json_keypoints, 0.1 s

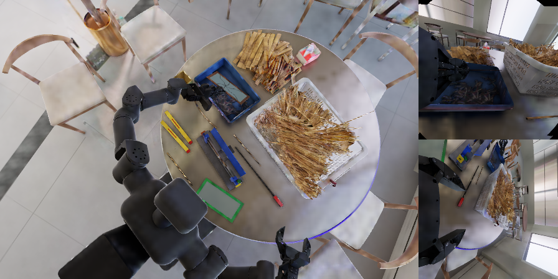R 383 -428 263, 76 34 -56, 40 -91 0, 108. L 601 373 122, 80 -30 -53, -58 -10 -81, 3. Camera 182 -24 1450, 13 16 -98, 78 -62 0
{"right": {"points": [291.6, -468.6, 329.6, 356.7, -369.6, 262.9, 408.5, -486.6, 262.5]}, "left": {"points": [505.4, 409.3, 184.8, 594.2, 372.0, 112.3, 607.5, 374.4, 131.0]}}

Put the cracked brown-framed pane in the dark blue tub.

{"left": {"points": [505.7, 409.2, 169.7, 595.1, 372.2, 98.1, 606.7, 374.2, 114.3]}}
